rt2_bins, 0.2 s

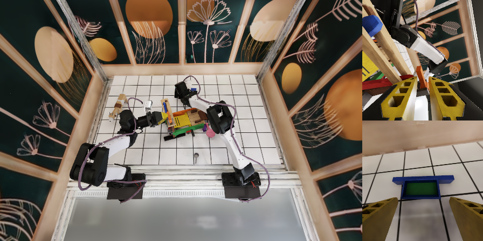R 570 -24 46, 78 -4 -63, -10 -99 -6, 92. L 263 85 236, 27 -96 3, -32 -6 94, 18. Camera -182 3 951, 51 1 -86, -1 -100 -1

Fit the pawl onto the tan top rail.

0 128 128 128 128 128 128 0 128 145 126 128 130 134 206
